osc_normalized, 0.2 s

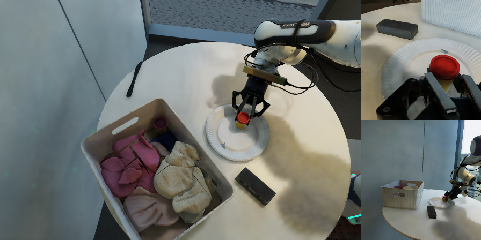R 441 -194 42, 30 82 -48, 93 -36 -3, 38. Camera 629 255 865, 4 -46 -88, -100 -8 0

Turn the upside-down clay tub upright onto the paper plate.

[0.000, 0.000, -0.014, 0.010, 0.004, 0.002, 1.00]
